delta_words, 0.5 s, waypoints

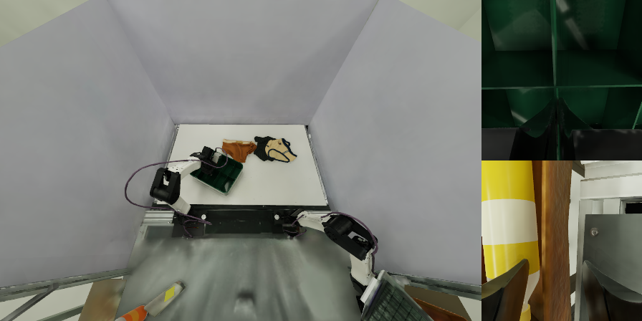R 588 911 -242, 39 62 -68, -85 52 -1, 52. L -215 919 447, 15 95 26, 88 -1 -48, 1. Camera 964, -1 86 52, 100 1 0

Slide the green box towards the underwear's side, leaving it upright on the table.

R right 4 down 11 away 8 tipaway 1 ccw 2 tipleft 2 close 1 L right 0 close 1
